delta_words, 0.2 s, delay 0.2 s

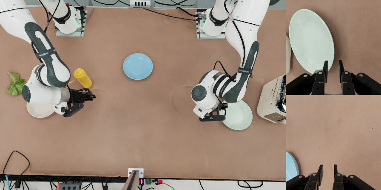R -293 948 300, 51 83 21, -77 55 -32, 24. L 442 982 239, 57 82 0, -82 57 4, 23. Camera 1051, 0 95 32, 100 0 0

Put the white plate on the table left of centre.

R left 68 down 19 near 54 cw 1 tipleft 1 close 1 L right 1 down 3 near 13 tipnear 1 tipright 2 open 1
